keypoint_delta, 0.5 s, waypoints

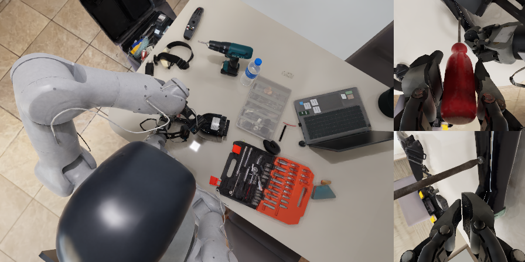R -128 1037 260, 25 55 80, -17 84 -52, 0. L -79 895 228, 1 100 6, -71 5 -70, 33. Camera 1086, 0 99 17, 100 0 0

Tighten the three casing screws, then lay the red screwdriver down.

R500505498500504498500503497 L499501500523498521479501473
